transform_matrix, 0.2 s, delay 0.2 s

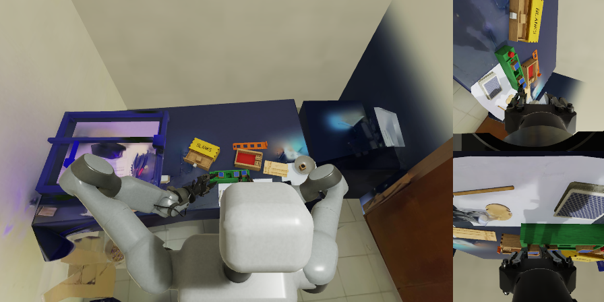R 512 -67 59, 84 2 -55, -4 100 -4, 28. L 430 77 199, 60 -64 -49, 55 -12 83, 44. Camera -87 24 1347, 50 0 -86, -1 -100 -1
right matrix: -0.544 -0.045 0.838 0.512 -0.056 0.998 0.017 -0.067 -0.837 -0.037 -0.546 0.059; gripper: 0.028
left matrix: 0.584 0.549 0.598 0.430 0.762 -0.118 -0.636 0.077 -0.279 0.827 -0.487 0.199; gripper: 0.044

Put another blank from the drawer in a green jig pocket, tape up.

right matrix: -0.544 -0.047 0.838 0.512 -0.061 0.998 0.017 -0.067 -0.837 -0.042 -0.546 0.069; gripper: 0.043
left matrix: 0.507 0.723 0.469 0.480 0.795 -0.183 -0.578 0.109 -0.332 0.667 -0.668 0.172; gripper: 0.039
